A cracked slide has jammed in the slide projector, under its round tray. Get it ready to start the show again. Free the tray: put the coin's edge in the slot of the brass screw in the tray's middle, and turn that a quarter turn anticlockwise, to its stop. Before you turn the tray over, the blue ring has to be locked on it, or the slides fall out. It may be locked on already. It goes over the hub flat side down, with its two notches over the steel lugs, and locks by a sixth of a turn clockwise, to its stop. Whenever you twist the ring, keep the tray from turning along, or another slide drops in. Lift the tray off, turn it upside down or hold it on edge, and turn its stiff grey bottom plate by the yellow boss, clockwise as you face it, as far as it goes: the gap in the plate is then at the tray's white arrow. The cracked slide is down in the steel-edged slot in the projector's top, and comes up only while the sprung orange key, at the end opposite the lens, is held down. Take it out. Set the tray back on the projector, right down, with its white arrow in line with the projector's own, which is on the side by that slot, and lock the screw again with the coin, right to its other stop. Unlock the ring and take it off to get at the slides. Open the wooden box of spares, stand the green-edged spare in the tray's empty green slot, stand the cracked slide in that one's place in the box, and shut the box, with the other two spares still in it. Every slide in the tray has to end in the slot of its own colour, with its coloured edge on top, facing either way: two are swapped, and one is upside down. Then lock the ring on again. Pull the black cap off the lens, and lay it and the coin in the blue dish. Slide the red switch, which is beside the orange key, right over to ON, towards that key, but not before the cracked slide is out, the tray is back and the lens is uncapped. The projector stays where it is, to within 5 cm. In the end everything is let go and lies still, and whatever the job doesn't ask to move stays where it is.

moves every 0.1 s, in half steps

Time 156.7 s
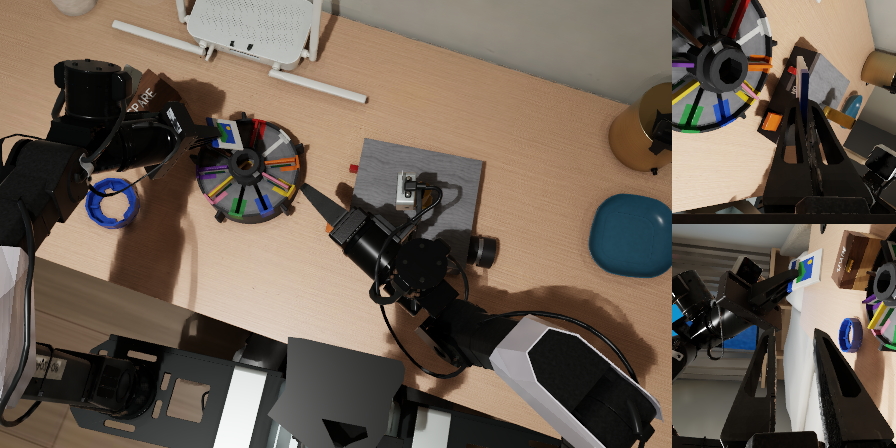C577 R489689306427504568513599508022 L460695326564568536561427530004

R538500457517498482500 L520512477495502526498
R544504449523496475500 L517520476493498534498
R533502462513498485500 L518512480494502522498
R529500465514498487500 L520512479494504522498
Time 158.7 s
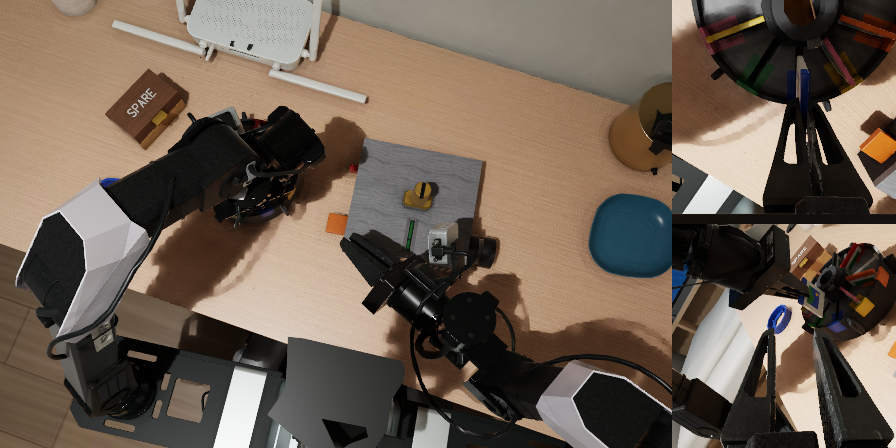C577 R502692291427510568549576542022 L469712312492597523592498540004

L498512500
L498506500
hold
hold
L498504502501500504498
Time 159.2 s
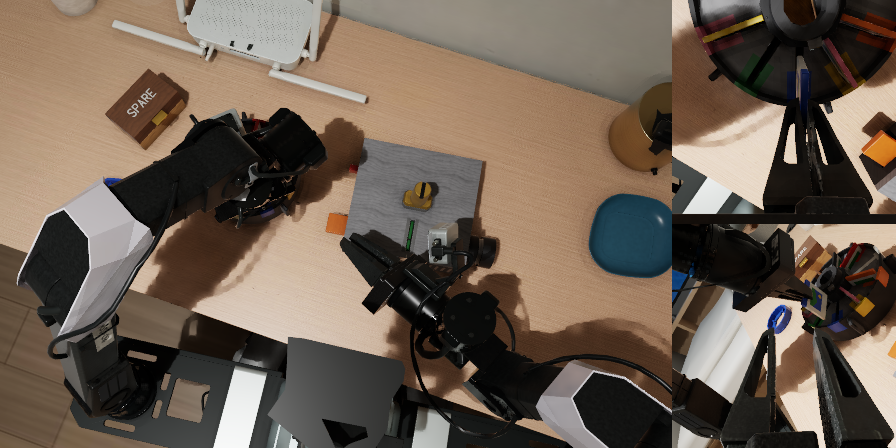C577 R502692291427510568549576542022 L469713312492597523592498540004

L498506502
L500512502
L499516504
L498512502
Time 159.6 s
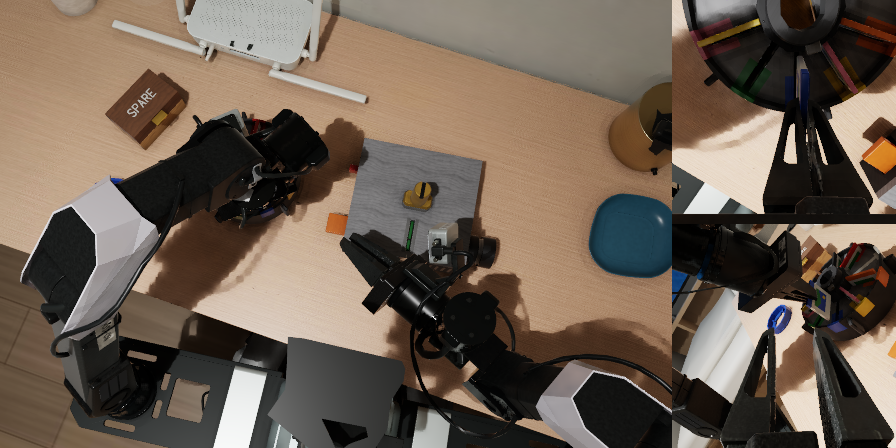C577 R502692291427510568549576542022 L470715313491597523592499540004

L497510503
L497510507
L495512505
L497514503
